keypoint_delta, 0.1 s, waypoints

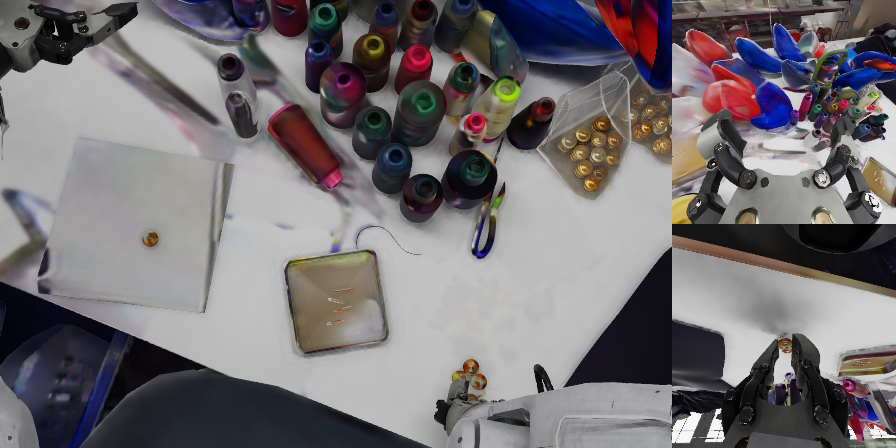R 158 1001 -39, 3 99 16, -99 0 16, 16. L -231 704 364, 58 25 77, 81 -3 -59, 120. Camera 1025, 0 98 18, 100 0 0

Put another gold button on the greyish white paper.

R504480528476504463508504457
